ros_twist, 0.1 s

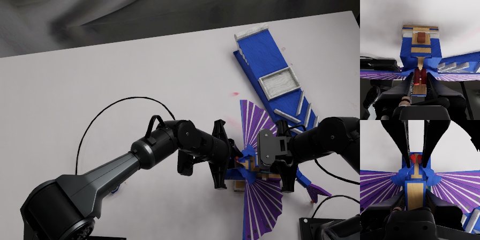R 178 -154 152, 6 43 -90, 99 -15 -1, 31. L 190 -88 150, -9 -62 -78, 99 -13 -1, 21. Camera -4 -1 843, 42 6 -91, -8 -99 -10

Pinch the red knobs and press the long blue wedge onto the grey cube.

right_twist: {linear: {x: 0.000, y: 0.000, z: 0.000}, angular: {x: 0.00, y: 0.00, z: 0.00}}
right_gripper: {position: 0.000}
left_twist: {linear: {x: 0.000, y: 0.000, z: 0.000}, angular: {x: 0.00, y: 0.00, z: 0.00}}
left_gripper: {position: 0.020}
